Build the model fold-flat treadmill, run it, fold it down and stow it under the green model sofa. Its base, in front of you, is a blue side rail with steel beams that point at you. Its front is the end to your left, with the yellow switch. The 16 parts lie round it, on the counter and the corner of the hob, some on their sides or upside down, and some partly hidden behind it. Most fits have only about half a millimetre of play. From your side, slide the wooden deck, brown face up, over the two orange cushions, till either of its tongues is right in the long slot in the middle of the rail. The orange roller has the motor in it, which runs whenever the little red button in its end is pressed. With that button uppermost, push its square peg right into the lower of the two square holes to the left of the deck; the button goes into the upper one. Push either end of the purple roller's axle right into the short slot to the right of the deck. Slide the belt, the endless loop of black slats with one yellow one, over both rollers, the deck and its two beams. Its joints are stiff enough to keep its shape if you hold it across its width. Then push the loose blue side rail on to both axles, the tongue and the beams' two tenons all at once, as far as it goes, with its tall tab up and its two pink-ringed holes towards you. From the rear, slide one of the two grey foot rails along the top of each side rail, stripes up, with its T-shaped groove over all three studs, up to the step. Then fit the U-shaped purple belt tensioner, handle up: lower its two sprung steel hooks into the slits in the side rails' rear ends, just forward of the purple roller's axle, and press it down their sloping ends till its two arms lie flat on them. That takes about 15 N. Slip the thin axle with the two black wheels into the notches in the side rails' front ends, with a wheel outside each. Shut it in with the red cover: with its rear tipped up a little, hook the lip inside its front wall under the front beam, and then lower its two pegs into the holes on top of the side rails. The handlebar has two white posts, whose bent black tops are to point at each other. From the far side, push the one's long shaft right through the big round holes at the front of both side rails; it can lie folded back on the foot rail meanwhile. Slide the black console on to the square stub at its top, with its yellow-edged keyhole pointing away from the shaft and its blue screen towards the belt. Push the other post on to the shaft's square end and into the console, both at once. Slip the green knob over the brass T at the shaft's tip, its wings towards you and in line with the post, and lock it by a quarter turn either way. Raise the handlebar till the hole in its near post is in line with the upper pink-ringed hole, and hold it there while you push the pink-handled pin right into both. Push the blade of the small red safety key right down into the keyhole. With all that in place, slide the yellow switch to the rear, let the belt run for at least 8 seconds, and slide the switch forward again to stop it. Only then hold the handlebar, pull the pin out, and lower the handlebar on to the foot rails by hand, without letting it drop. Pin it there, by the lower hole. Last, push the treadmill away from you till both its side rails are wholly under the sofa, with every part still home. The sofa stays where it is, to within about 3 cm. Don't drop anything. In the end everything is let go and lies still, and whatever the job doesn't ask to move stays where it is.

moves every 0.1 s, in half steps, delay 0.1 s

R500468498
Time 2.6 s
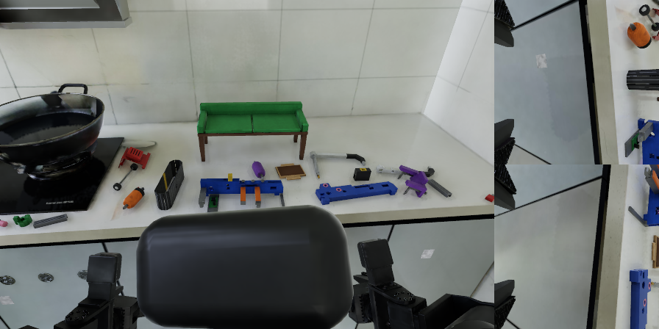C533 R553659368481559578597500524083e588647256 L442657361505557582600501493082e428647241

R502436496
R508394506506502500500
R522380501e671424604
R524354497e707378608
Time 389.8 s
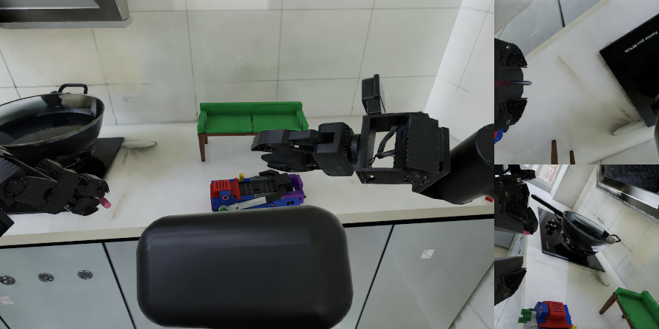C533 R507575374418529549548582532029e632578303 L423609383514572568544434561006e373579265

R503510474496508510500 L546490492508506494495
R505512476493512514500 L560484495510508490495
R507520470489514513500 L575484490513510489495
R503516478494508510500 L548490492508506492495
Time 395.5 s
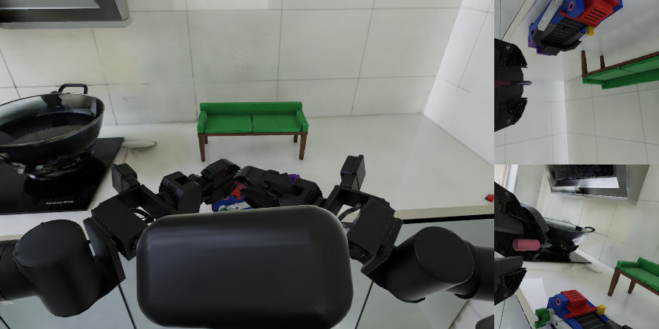C533 R497594376425516564530595511029e626593311 L495594384563517576518402507005e380579296

R500500504
R502500504
R502498504
R502498502
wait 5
R502500504
R502500504
R502500504500500500471
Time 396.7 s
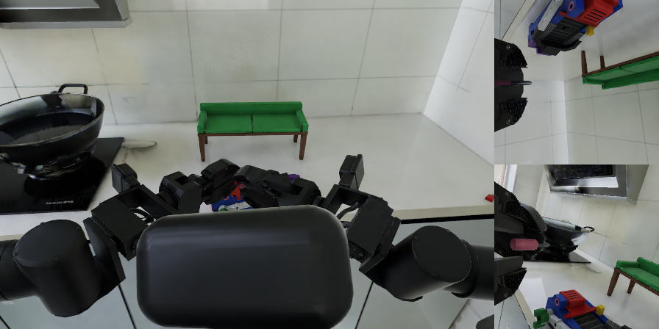C533 R497594377425517564530595511029e626593311 L495594384563517576518402507005e380579296

R502498502500500500471
R502498502500500500480
R502500502500500500487
R502500502500500500487
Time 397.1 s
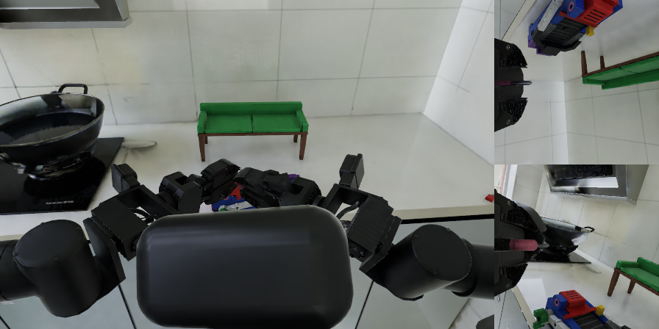C533 R497594377425516564530595511014e626593311 L495594384563517576518402507005e380579296

R502500502500502500487
hold
hold
hold
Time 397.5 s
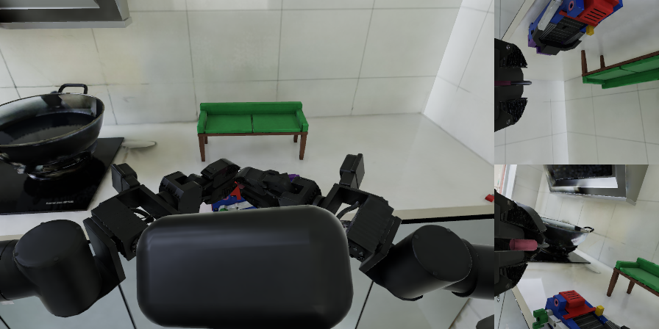C533 R497594377425516564530595511015e626593311 L495594384563517576518402507005e380579296

hold
L500500502500500500514
L500500502500500500511
L500500500500500500508
hold
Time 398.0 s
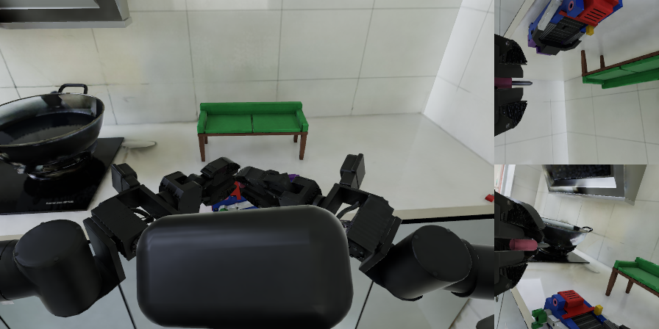C533 R498594377426516565530595511015e626593312 L495594384563517576518402507014e380579296

hold
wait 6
R498520492501508488490 L492498492
R499540482501516478490 L483496481
R481556479501512482490 L477494471
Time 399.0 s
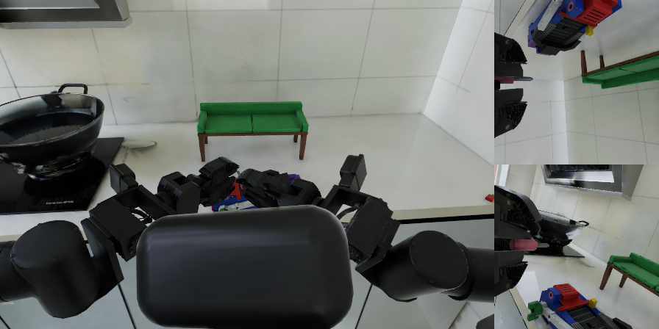C533 R499598377432522570539591510015e623596314 L493594383563517576518402507014e379580293

R474568491499508486490 L477494469
R476578501497508488490 L479494471e486512455
R478574509499508488490e457560518 L477494469e486512449
R477576513499508488490e455560514 L474496467
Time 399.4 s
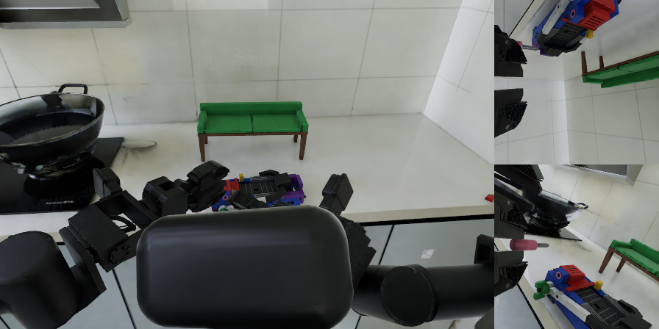C533 R494610376439527574548587509015e614606321 L488592377563517576518402507014e376580283

R481568517499508488490 L475496469
R483560521498508490490 L469496470501504512500
R485552527498506492490 L464496466503510526500
R491538530498504494490 L455490482506510532500
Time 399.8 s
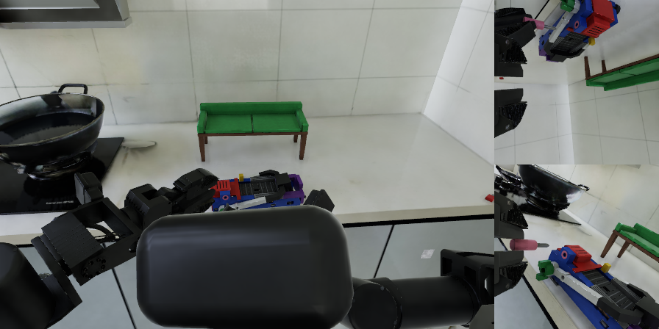C533 R490621380444531577554584506015e608613323 L484592370564521574524403507014e374580273

R495522528 L452490496508510534500
R497506516e494510498 L452494502508512536500
R498498506e496508496 L452496506508512534500
R500496502 L449498512508512534500
